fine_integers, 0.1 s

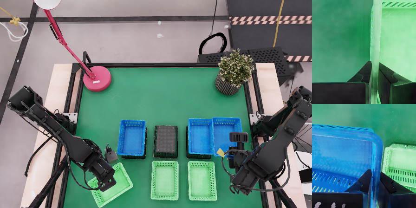R -150 -253 184, 27 23 -94, -96 2 -27, 2. L -211 233 85, -20 -12 -97, -82 -52 23, 3. Camera -310 -11 1049, 40 4 -92, 2 -100 -3
-14953,-25272,18414,-19777,19580,-432,250,-21088,23274,8527,25721,-14077,-1735,289

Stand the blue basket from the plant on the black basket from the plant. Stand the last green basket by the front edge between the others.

-14295,-18898,19558,-19664,19515,-366,0,-22208,20903,8566,27992,-7833,-1194,0
